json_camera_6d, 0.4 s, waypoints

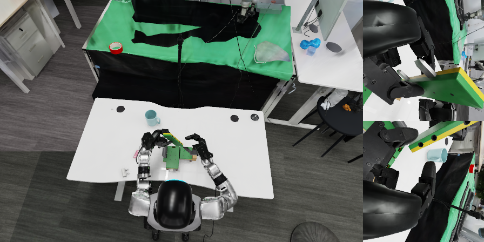R 24 117 1128, -97 -14 21, 21 -90 39, 40, tips -10 60 132, -10 111 130, -48 45 63. L -50 101 1123, 98 22 -3, -21 89 -40, 14, tips 6 -80 129, 8 -97 128, -40 -46 63. Camera 1255, 2 -51 -86
{"right": {"position": [0.024, 0.117, 1.128], "rotation": [-0.138, -0.423, -0.895, 0.212, -0.896, 0.391], "gripper": 0.040, "thumb": [-0.010, 0.060, 0.132], "index": [-0.010, 0.111, 0.130], "middle": [-0.048, 0.045, 0.063]}, "left": {"position": [-0.050, 0.101, 1.123], "rotation": [0.058, -0.392, -0.918, -0.210, 0.894, -0.395], "gripper": 0.014, "thumb": [0.006, -0.080, 0.129], "index": [0.008, -0.097, 0.128], "middle": [-0.040, -0.046, 0.063]}}

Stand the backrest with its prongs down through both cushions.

{"right": {"position": [0.024, 0.117, 1.128], "rotation": [-0.138, -0.424, -0.895, 0.212, -0.895, 0.391], "gripper": 0.036, "thumb": [-0.010, 0.060, 0.132], "index": [-0.010, 0.111, 0.130], "middle": [-0.048, 0.045, 0.063]}, "left": {"position": [-0.047, 0.096, 1.118], "rotation": [0.055, -0.375, -0.926, -0.224, 0.899, -0.377], "gripper": 0.000, "thumb": [0.006, -0.080, 0.129], "index": [0.008, -0.097, 0.128], "middle": [-0.040, -0.046, 0.063]}}
